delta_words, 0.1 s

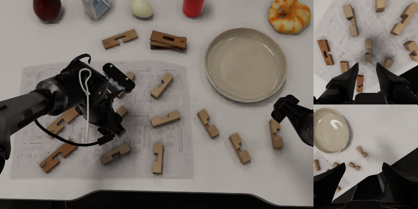R 298 701 222, 10 96 25, 75 10 -66, 96. L -114 800 275, 1 100 2, 74 1 -67, 45. Camera 859, 1 93 37, 100 -1 0

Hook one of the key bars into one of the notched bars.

R left 21 down 24 away 3 tipnear 3 cw 7 tipleft 2 close 1 L right 3 down 1 near 2 tipnear 1 open 1
